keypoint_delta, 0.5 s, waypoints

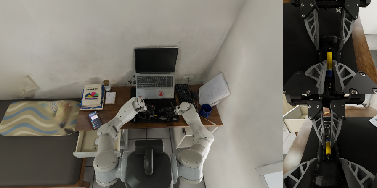R 153 1221 603, -85 53 1, 2 1 100, 47. L 102 1210 603, 57 82 0, 0 0 -100, 10. Camera 1239, 0 83 56, 100 0 0

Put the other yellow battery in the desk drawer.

R499499500501502489502501513 L462459471505495558493494537
